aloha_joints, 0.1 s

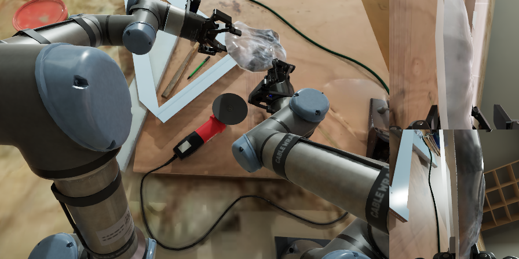R joints -52 -95 -131 -140 -55 113, 586 -212 178, 99 5 -9, 10 -34 94, 17. L joints -90 -119 -92 -69 20 3, 624 -83 223, -6 -94 -33, 10 -33 94, 63. Camera 71 -3 752, 42 4 -91, 5 -100 -2
[-1.575, -2.085, -1.604, -1.204, 0.343, 0.059, 0.72, -0.909, -1.665, -2.285, -2.437, -0.967, 1.972, 0.19]

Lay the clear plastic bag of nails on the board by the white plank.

[-1.587, -2.091, -1.612, -1.164, 0.342, 0.028, 0.73, -0.909, -1.665, -2.285, -2.437, -0.967, 1.972, 0.00]
